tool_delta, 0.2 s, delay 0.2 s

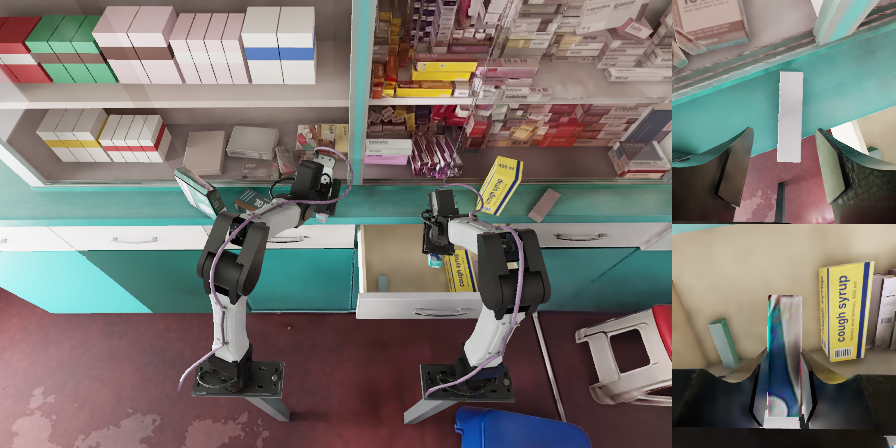R 273 984 517, 10 91 40, 99 -4 -13, 29. L -49 913 649, 26 63 73, 94 0 -34, 65. Camera 1185, -1 85 53, 100 1 0

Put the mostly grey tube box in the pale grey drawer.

R472522529509488490493 L504504508498503501501
